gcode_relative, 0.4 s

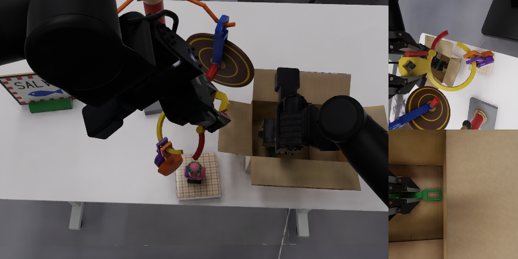R 491 -126 21, 20 0 -98, 2 -100 0, 12. L 411 25 332, 21 -47 -86, 91 40 0, 45. Camera 137 33 861, 40 4 -91, 9 -100 0

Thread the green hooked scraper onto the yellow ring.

T1 G91 G1 X0.4 Y1.0 Z24.6 A0.1 B-0.2 C-0.1 S0.0
T2 G91 G1 X0.0 Y0.0 Z0.0 A0.0 B0.0 C0.0 S0.0
